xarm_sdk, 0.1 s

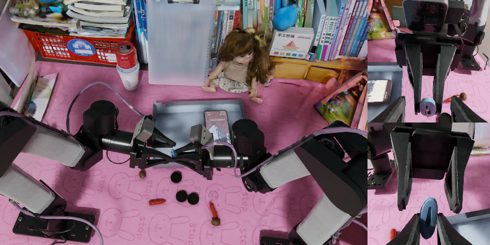R 177 14 136, -1 98 -18, 100 0 -4, 16. L 179 37 151, -2 -99 -14, -99 1 13, 42. Camera -213 -49 834, 58 7 -81, 12 -99 0
right.set_servo_cartesian([176.7, 14.4, 135.7, -168.5, -79.4, 78.7])
right.set_gripper_position(148)
left.set_servo_cartesian([178.6, 36.8, 151.5, 137.9, -79.0, -48.7])
left.set_gripper_position(403)

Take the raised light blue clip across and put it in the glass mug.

right.set_servo_cartesian([180.7, 17.1, 148.2, -178.1, -81.6, 88.1])
right.set_gripper_position(3)
left.set_servo_cartesian([178.3, 36.8, 150.4, 136.4, -78.7, -47.3])
left.set_gripper_position(46)
